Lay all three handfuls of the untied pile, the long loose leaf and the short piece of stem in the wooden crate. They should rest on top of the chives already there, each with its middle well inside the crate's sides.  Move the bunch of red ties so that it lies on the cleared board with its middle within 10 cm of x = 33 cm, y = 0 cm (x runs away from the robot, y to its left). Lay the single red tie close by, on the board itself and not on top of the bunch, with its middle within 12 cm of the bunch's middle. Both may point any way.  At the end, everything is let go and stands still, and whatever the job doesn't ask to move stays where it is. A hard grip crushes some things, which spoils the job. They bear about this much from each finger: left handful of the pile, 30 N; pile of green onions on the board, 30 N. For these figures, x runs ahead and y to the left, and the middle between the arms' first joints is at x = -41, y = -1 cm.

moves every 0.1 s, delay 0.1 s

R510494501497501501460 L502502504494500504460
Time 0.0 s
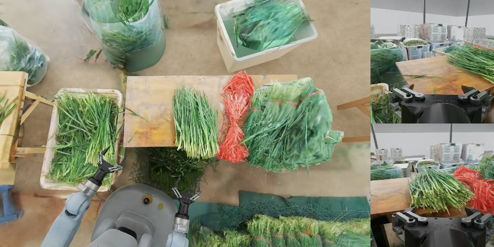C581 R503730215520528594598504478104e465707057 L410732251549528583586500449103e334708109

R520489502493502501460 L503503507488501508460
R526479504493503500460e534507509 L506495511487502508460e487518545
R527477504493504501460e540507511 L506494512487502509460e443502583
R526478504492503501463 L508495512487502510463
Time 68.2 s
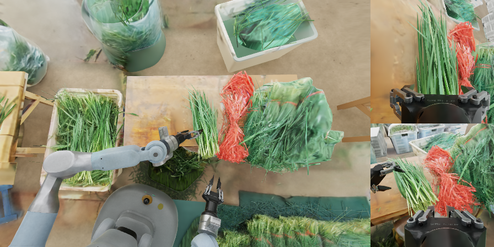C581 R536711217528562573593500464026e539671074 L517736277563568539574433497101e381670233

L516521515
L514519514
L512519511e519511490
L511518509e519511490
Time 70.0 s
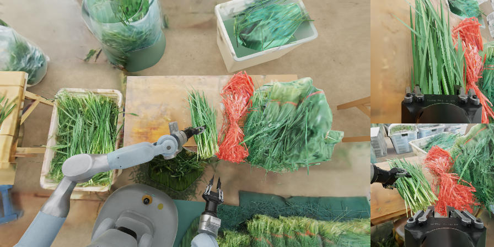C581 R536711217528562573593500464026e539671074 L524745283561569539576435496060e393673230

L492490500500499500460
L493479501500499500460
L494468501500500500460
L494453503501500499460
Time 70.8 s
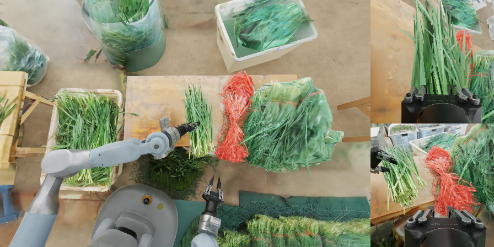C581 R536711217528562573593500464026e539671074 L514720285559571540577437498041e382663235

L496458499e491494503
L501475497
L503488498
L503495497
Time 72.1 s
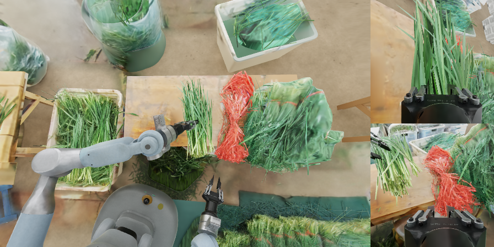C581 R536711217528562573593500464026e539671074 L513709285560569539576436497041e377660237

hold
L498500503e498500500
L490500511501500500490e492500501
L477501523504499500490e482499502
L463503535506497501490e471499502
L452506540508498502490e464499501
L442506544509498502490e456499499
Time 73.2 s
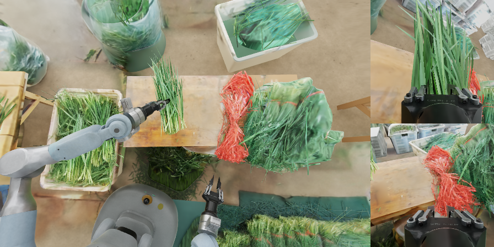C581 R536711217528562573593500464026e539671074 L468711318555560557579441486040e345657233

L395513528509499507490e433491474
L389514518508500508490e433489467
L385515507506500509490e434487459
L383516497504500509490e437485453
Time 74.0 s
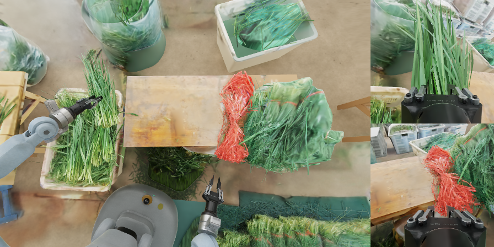C581 R536711217528562573593500464026e539671074 L376720318542562566590464476040e296645197

L402517444496499508490e468479431
L411516437495499507490e475478430
L419516432493499507490e483479431
L430512431493499505490e490480434
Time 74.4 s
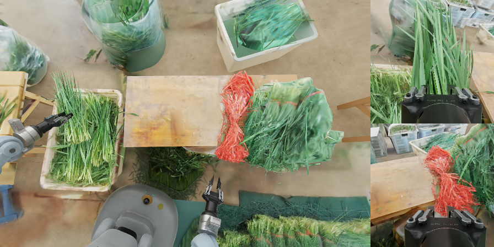C581 R536711217528562573593500464026e539671074 L337726293534571562594473479040e285636169

L440509432493498504490e495481437
L448509432493497503490e500482442
L459508437493498502490e504484448
L467507443493498502490e506486456
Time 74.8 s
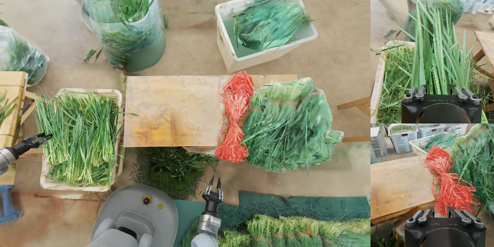C581 R536711217528562573593500464026e539671074 L315728267530577556596476483040e283629145

L474505451495498501490e507488463
L481504459496498501490e507491470
L487504470496498501490e506494479
L494503482e503496489
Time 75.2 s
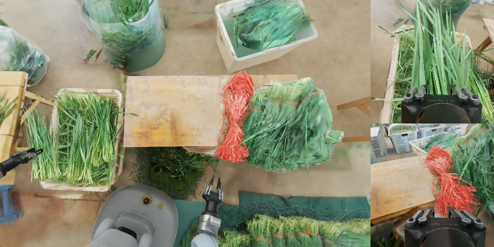C581 R536711217528562573593500464026e539671074 L307729251527581552596476487040e286626132

L497503492e501498496
L498503496
L498502498
L498502498
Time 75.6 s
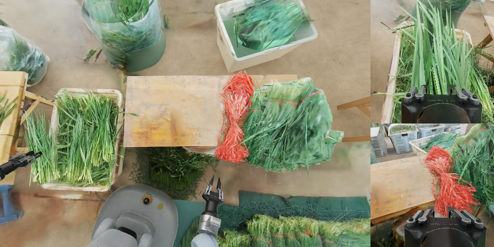C581 R536711217528562573593500464026e539671074 L307729249527581552596476487040e286625130

L498502498
L498502498
L499501499
L499501499
hold
R503506509498499500500 L499512500498500500490
R505512518497499500500 L500523500
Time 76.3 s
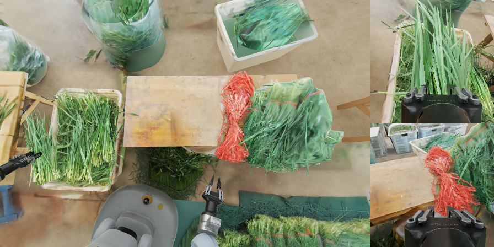C581 R535712218527563573593500464026e540671077 L306731249527582551596476488040e286625132

R509514523497499500500e515494529 L500530499497501500490e496494526
R508515524497499501500e512500529 L499531498496501500490e496493529
R510514524497499501500 L499533498495501501490
R508516524497499502500 L499532498496500501490
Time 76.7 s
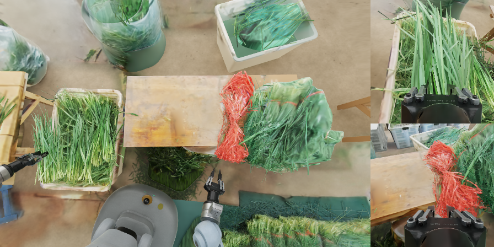C581 R538717226526566570594499466026e544671086 L306741249527584548596476487040e284624140

R509515525497500501500e503512528 L500532499496500500490
R509515525497500501500e506505529 L499532499496501500490
R510514524496499501500 L499531500496501500490
R509515524496499501500 L499532499496501500490
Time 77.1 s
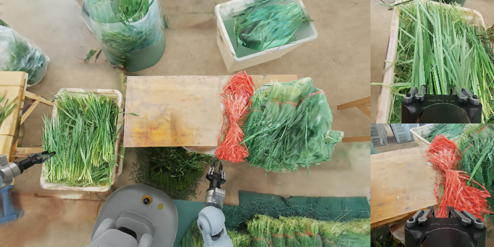C581 R541725237523571567595500468026e545677098 L306756248527587542596476488040e283628151

R509514525497499501500 L499531499497500500490
R508515524497499501500e507492528 L498531498497500501490
R510515523497500500500 L498527498
R509515524497499501500 L499524499
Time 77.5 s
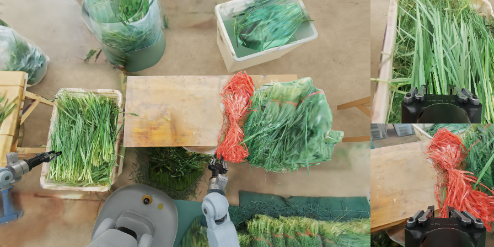C581 R544730247521574564595499469026e546678109 L306768248527588539596476488040e283631160

R508516523497499501500e505491527 L499513499500500500538
R511516521497500500500e504492526 L498505497499500500538
R507518520497500501500 L498502497499500500533
R507518518 L499502498499500500515
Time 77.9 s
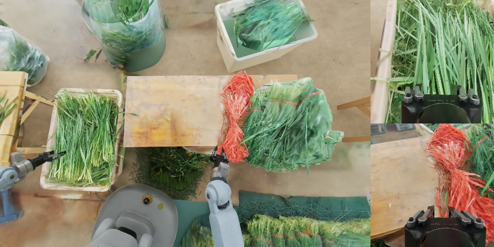C581 R546737256519577561596500471026e547676119 L306771249527588539596476488073e283632162

R507519516499500500500e500496519 L496490493
R507520514e502491518 L493479488
R507517511 L492470488
R505514509 L494467488
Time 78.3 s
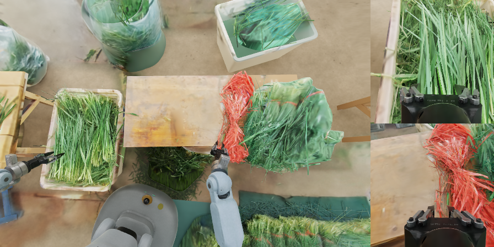C581 R548744262519577561596500471026e547675126 L303764244527588539596476488077e283629155

R503512508 L495469489
R502507504e504487509 L496469492500500500513
R502502501e507482507 L497466493500500500513e505480480
R504499500 L497467495501500500509e506479484
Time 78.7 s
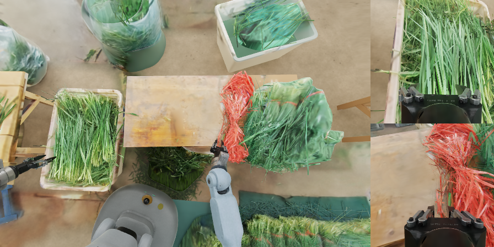C581 R549747264519577561596500471026e547674129 L300750241527588539596476488087e284623144

L499469495
L501471498
Re504487505 L501473501
Re505484506 L501479500e506480500
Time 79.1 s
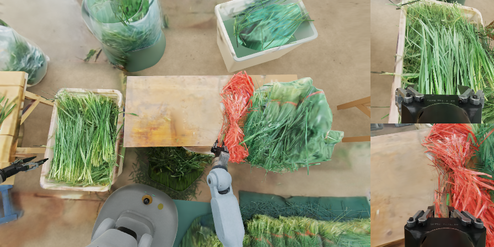C581 R548748264518577561596500471026e548671129 L300738239527588539596476489089e286616139

R502499500 L501487500e506479507
L501491498
L501490499
Re504486505 L501490500
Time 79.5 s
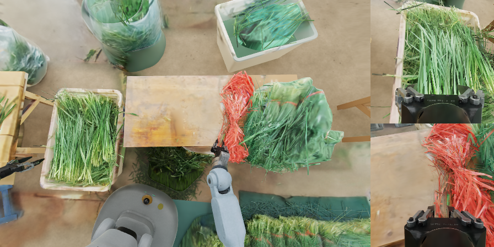C581 R549747264519577561596499471026e549668130 L300733239526588539596476488089e288610140

Re504484505 L501492500e505484508
R502499500 L501492499e506481511
L500494498
L501493500
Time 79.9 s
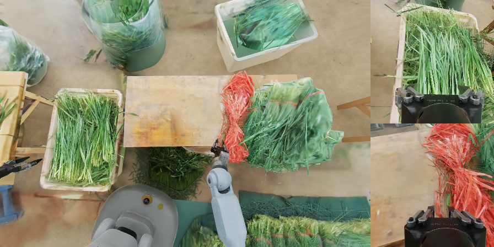C581 R549747264519577561596499471026e550665131 L299730239526588539596476488089e290606141

L502494500
Re502489504 L501497500e504490507
Re502490504 Le503491508
hold
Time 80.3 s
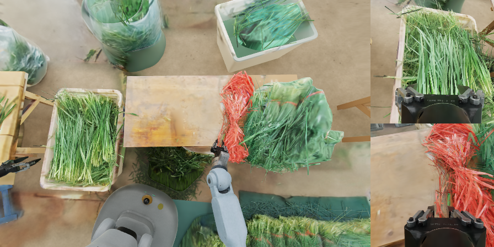C581 R549747264519577561596499471026e550664132 L300729239527588539596476488089e291604141

hold
hold
hold
hold
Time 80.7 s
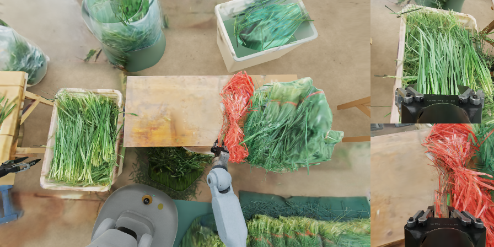C581 R549747264519577561596499471026e550663132 L300729239527588539596476488089e291603142

hold
hold
hold
R501502502
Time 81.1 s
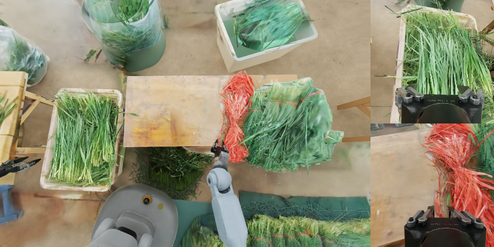C581 R549747264519577561596499471026e550663132 L300729239527588539596476488089e291603142

R501504503499500500500
R501504504
R500504504
R501506504e500494508
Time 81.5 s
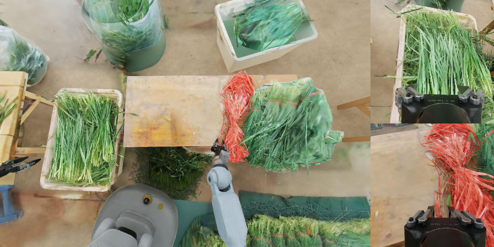C581 R549749266519578560596500470026e550663134 L300729239527588539596476488089e291603142

R501506504e500493508
R502504504
R501504505
R500504504
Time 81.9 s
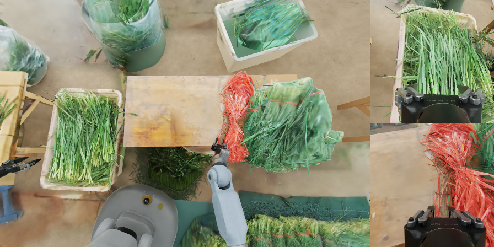C581 R550751267519578560596500471026e549662137 L300729239527588539596476488089e291603142

R501505504
R501506504
R501506504e499495507
R501505503e499494507
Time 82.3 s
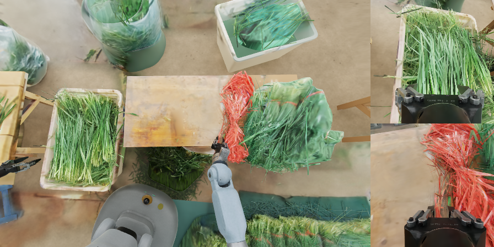C581 R550753269519578560596500471026e549662139 L300729239527588539596476488089e291603142

R501503503
R500504503
R500504503
R501505503
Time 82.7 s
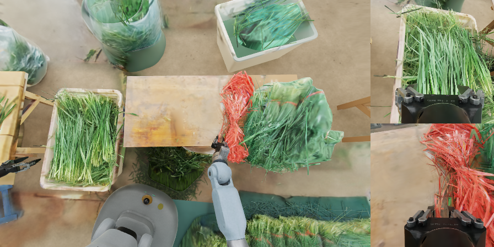C581 R551754270519578560596500471026e548662140 L300729239527588539596476488089e291603142

R500505503
R500500500
R500500500
hold
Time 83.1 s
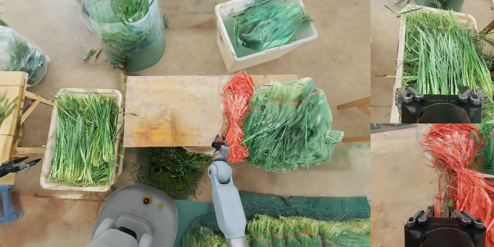C581 R551754271519577560596499471026e548662141 L300729239527588539596476488089e291603142

hold
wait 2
R499502500501500500494
R499504500501499501494
R499504499500499501489
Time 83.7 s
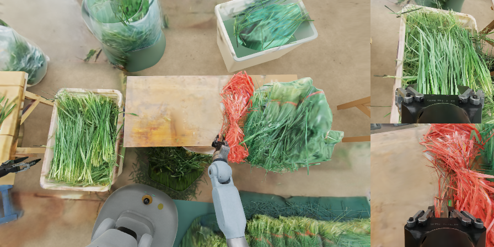C581 R551754272519577561596500471023e548662141 L300729239527588539596476488089e291603142

R501503498500500500489
R500503498500500500490
R500503498500500500492
R499503498499500500494
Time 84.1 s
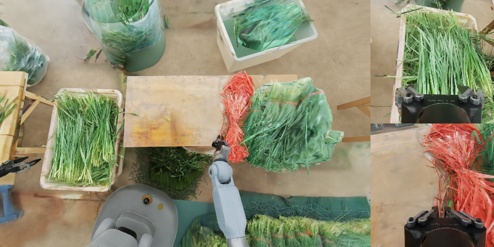C581 R551754272518577561596500471008e548662141 L300729239527588539596476488089e291603142

R499502498499500500495
R499502499500500500495
R499502499
R500486499
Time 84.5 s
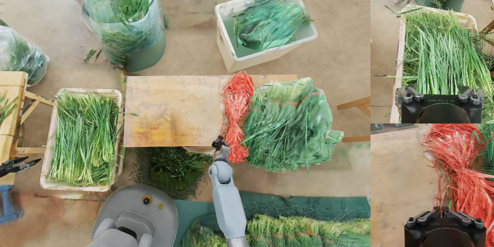C581 R551754272518577561596500471005e548661141 L300729239527588539596476488089e291603142

R500470498499500500504
R501457502
R499454505
R499472504
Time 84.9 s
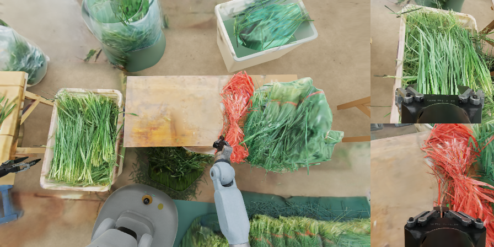C581 R551742270518578560596500471005e550658139 L300729239527588539596476488089e291603142

R500488504
R500498501
R500498501
R500498501
R500498501
R500498501
R500498501
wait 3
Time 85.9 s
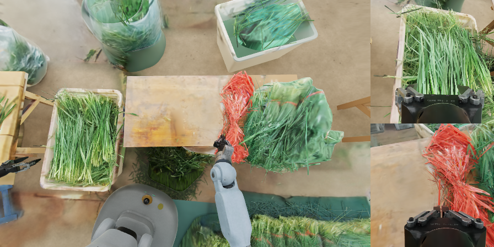C581 R551739271518577561596500471005e550656139 L300729239527588539596476488089e291603142

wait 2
R489500506
R478500512501501501500
R469500517501500503500
R470501516
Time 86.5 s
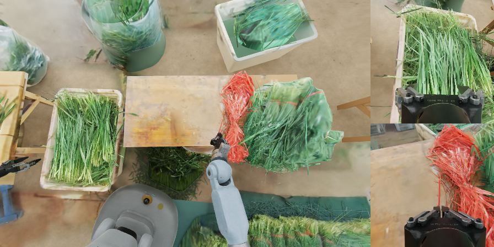C581 R543739275517577561596502471005e549658143 L300729239527588539596476488089e291603142

R472501517501501502500
R471501517
R472502516501500502500e491500520
R472501517501500503500e491500520
